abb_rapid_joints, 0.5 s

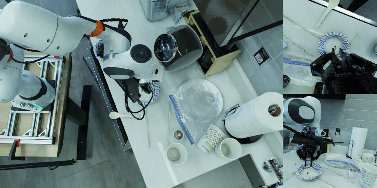R joints 0 7 2 -132 1 140 -38, 524 15 73, 0 1 -100, -63 78 0, 26. Camera 533 -333 1071, -1 30 -95, 100 2 0
MoveAbsJ [-0.1,6.6,1.5,-132.2,0.5,140.1,-38.3], vmax, fine, tool0;
g_MoveTo 26.1;

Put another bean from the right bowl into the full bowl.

MoveAbsJ [1.0,11.2,0.8,-133.5,-0.3,145.7,-29.4], vmax, fine, tool0;
g_MoveTo 26.2;
